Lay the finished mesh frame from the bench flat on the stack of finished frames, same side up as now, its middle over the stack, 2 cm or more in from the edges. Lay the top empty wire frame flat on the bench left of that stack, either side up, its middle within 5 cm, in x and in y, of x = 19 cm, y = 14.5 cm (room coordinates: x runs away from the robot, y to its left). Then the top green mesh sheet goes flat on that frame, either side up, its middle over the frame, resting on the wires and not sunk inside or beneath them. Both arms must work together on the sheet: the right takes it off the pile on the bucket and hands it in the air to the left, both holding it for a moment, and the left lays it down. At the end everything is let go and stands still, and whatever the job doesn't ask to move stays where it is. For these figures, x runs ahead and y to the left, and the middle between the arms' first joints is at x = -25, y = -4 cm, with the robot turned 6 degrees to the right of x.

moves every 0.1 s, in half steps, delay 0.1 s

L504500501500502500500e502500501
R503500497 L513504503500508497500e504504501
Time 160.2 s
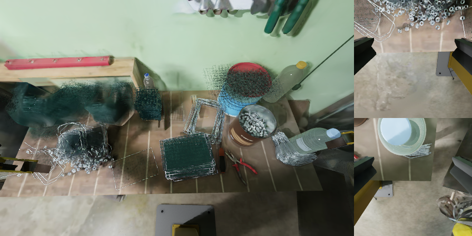C565 R624615281499600500600501503091e659564245 L388616265500600499600500498091e352570240

R503500497 L527508508501516493500e510510501
L543510511502522491500e514512502
R501500496 L558512513503530487500e519514503
R501500496 L568512514505536486500e523520501
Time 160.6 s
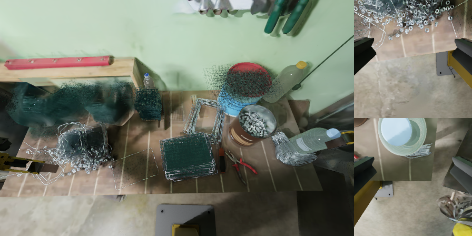C565 R623615282499600500600501503091e659564245 L395617268506600502598495483091e354571241

L578514515506540484500e527522502
L586512517507544483500e530522502
L592510517511544481500e533524502
L595508516514546481500e534526498
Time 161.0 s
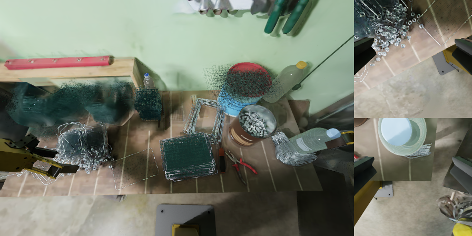C565 R624615281499600500600501503091e659564245 L413619272519598504586485452091e359575241

L594508514516548482500e535524499
L594504514516546482500e535524499
L593502512517544483500e535522499
L590498512519542485500e537522498
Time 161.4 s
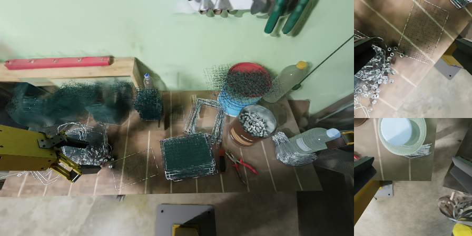C565 R624615281499600500600501503091e659564245 L433619276535594507560484422091e366580241

L583496509519540485500e534522495
L577496509519536485500e529520494
L566496507518530489500e527518494
L557494505516526490500e525514495
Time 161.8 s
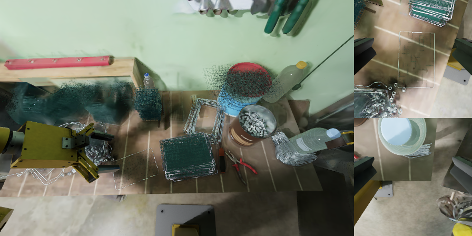C565 R624615281499600500600501503091e659564245 L451618279547588510533492406091e372584240

L547494504512522492500e520512496
L533498502508514494500e514510496
L517500502505508497500e508508497
L506502500e504504498
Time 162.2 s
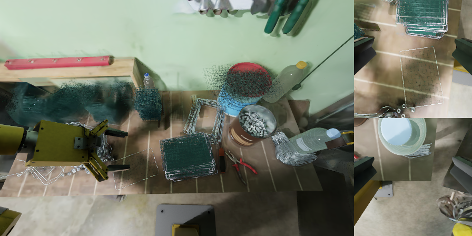C565 R624615281499600500600501503091e659564245 L460616279553584510519500402091e376586239

hold
hold
L497504500
L497504500
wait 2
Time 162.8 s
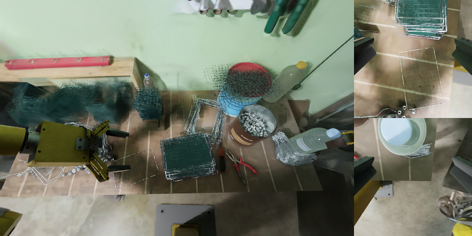C565 R624615281499600500600501503091e659564245 L460616279554584510518500402091e376587239

hold
L497504503499498502500e501500498
L493516505500496506500e503502497
L485534508504496511500e501506493
L478554510502494515500e501510487
L472566510504492520500e503514484
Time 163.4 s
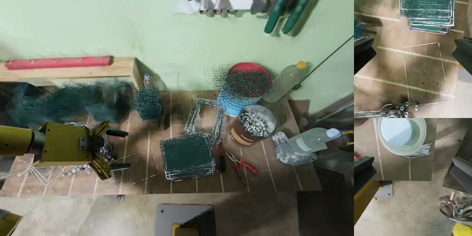C565 R624615281499600500600501503091e659564245 L458621281548586513521503402091e377588238

L467574511506492524500e504516480
L460578510509492526500e504518477
L455580509512492529500e504520474
L455578506513494530500e504522471
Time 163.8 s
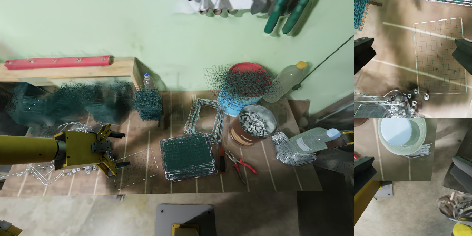C565 R624615281499600500600501503091e659564245 L449637285531593522527514405091e377591234

L456570504516496530500e505522470
L462562501519498527500e506524466
L469556496522502527500e506524463
L475546492522504527500e506522463
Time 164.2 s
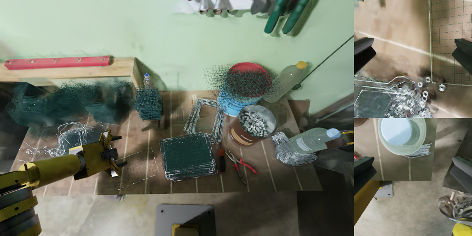C565 R624615281499600500600501503091e659564245 L440650288510593536525533409091e378595228

L488534487523508523500e509522463
L499522486524510518500e506522460
L510518477522510517500e507520461
L520508475521512513500e508518464
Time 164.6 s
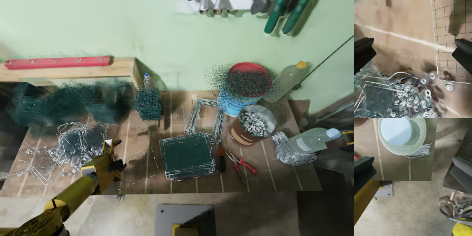C565 R624615281499600500600501503091e659564245 L438655287498585553514553416091e380600220

L527502473522514508500e503516463
L530498468519514506500e502514464
L532496467514514505500e504512469
L531492471514512502500e504510471
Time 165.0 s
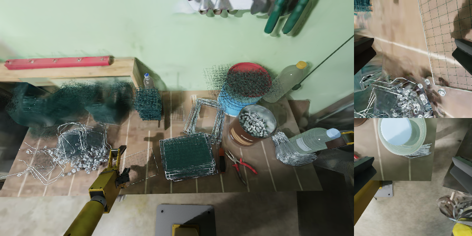C565 R624615281499600500600501503091e659564245 L444654282498575566503566425091e381603213

L528494471511510502500e503508476
L520496477507508501500e503506484
L512498486e501504490
L504500495e501502496
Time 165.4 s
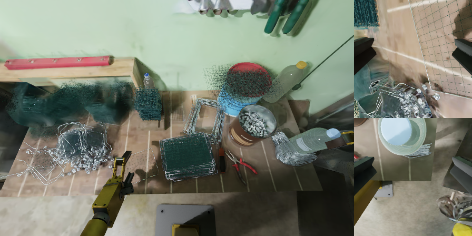C565 R624615281499600500600501503091e659564245 L449653277503570572498572430091e382605209

hold
hold
hold
hold
L498502499501500498460
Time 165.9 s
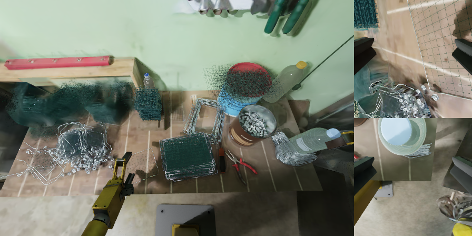C565 R624615281499600500600501503091e659564245 L450653277503570572498572430091e382605208

L500504500501500498460
L498506499502500501460
L498504499502500501468
L498506499500500500484
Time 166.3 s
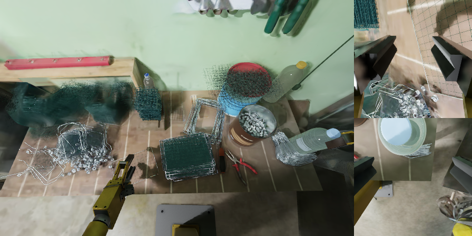C565 R624615281499600500600501503091e659564245 L450653277503569572498572431041e381605208

L499504502500500500494e502506483
L499504502e503506481
L498508496
L500506497
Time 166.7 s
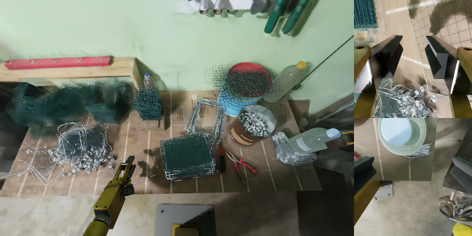C565 R624615281499600500600501503091e659564245 L450654277503569572497572431030e381606206

L500506500
L500506500
L497506500
L498504499
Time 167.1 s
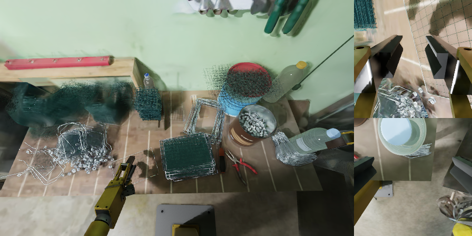C565 R624615281499600500600501503091e659564245 L450655277503569572497572431030e381606205

L500504500e503504484
L500506500e502506483
L500508497
L498506499
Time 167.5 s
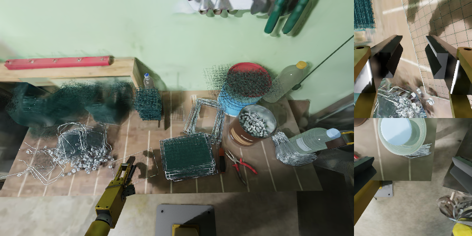C565 R624615281499600500600501503091e659564245 L450656277503569572497572431030e381606203

L498504499
L498504499
L499506502
L499504502
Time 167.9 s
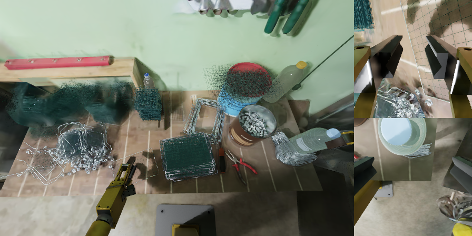C565 R624615281499600500600501503091e659564245 L450657276503569572497572431030e381606203

L499502502e502504486
L500504500e502504486
L498508496
L498506499
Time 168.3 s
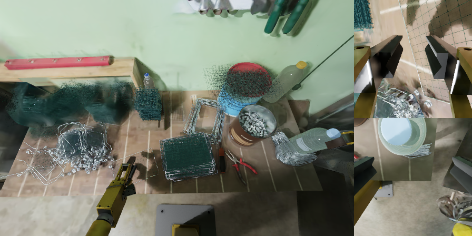C565 R624615281499600500600501503091e659564245 L450658277503569572497572431030e381607201

L500504500
L500504500
L500504500
L499506502
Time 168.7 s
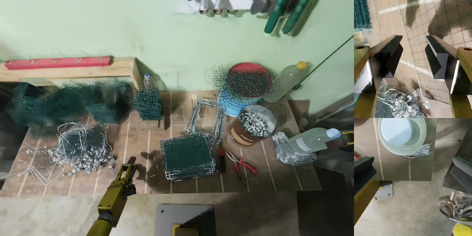C565 R624615281499600500600501503091e659564245 L450659277503569572497572431030e381607201

L499506502
L500504500
L500500500
hold
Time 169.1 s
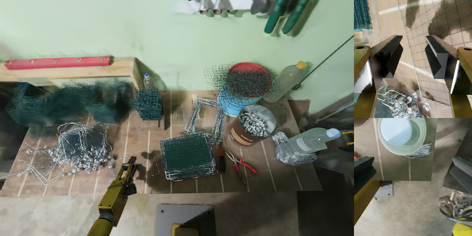C565 R624615281499600500600501503091e659564245 L450659277504569573498573431030e381607201

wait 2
L500504500
L501506498
L501504487
L501502474
L502504470
L504504469
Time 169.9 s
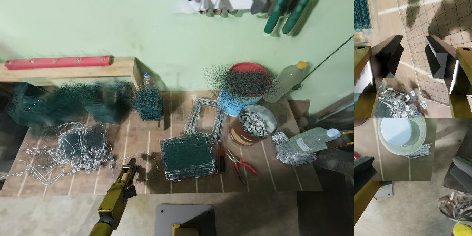C565 R624615281499600500600501503091e659564245 L450659275503568573498573432029e381607199

L504504471
L502506470
L502504467
L502504467
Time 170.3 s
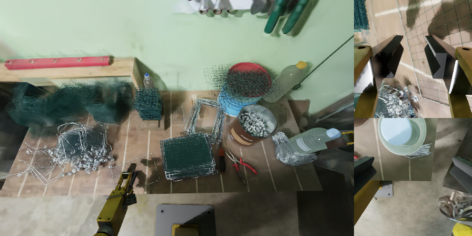C565 R624615281499600500600501503091e659564245 L451659269503568573498573432028e381608196

L504506469
L504506471e502504470
L502504480e501502474
L500506484
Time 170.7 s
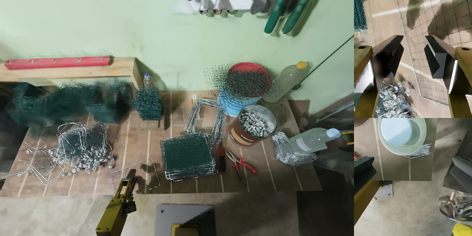C565 R624615281499600500600501503091e659564245 L451659264503568573498573432028e382608192

L499504492
L500504494
L500492497
L498478499
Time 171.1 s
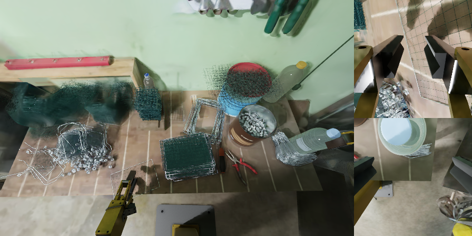C565 R624615281499600500600501503091e659564245 L451659263503568573498573432028e382608190

L504450474511500499506
L507426450524500497506
L508460457514502499500e503502454
L503496484e500500479
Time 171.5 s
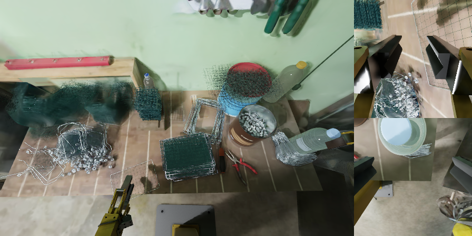C565 R624615281499600500600501503091e659564245 L452649257504561579498579439032e384609186

L498504496
hold
hold
L492502491504504498500
L485506484508508497500
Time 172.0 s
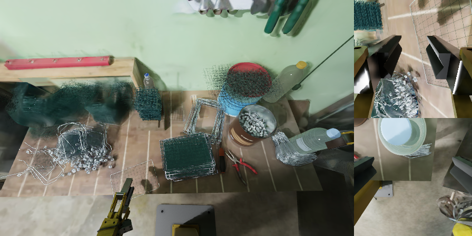C565 R624615281499600500600501503091e659564245 L452649256504560580498580440033e382609183

L476512479508510499500
L476510479509510502500
L476510479509510502500
L483508486506506500500
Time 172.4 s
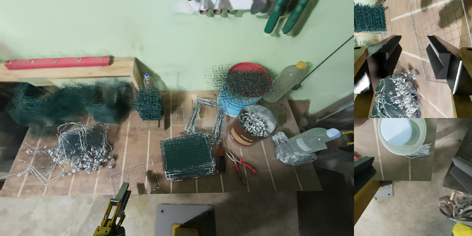C565 R624615281499600500600501503091e659564245 L449650252511554583496584446033e373606182

L483508486506506500500
L483508483508508499500
L477510480508510499500e454480489
L477510477508512499500e453478490
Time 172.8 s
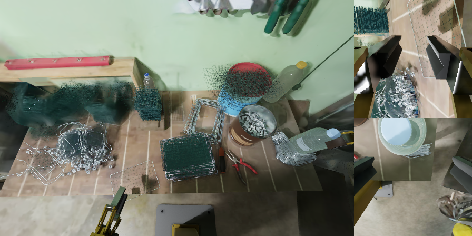C565 R624615281499600500600501503091e659564245 L446651248517549585494587451033e365603182

L476512476507510501500
L482508487506506502500
L485508487507506501500
L485508481508508497500
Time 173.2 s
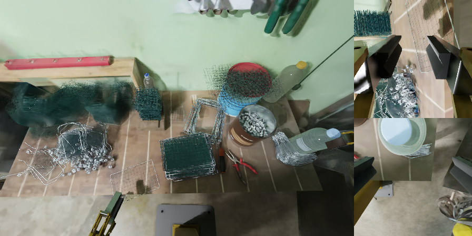C565 R624615281499600500600501503091e659564245 L442652245522544587492590456033e358600181

L480510480508510499500
L477510480510510501500
L479508479510510501500
L485506487504508501500
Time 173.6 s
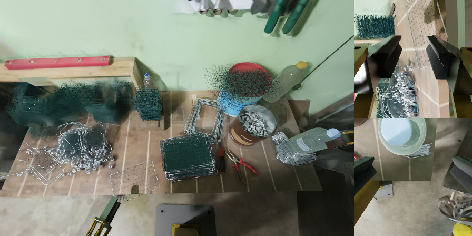C565 R624615281499600500600501503091e659564245 L439654241529538588491593463033e353597181

L486506488506506500500
L483506483510508498500
L482510479508510499500
L480510480508510499500
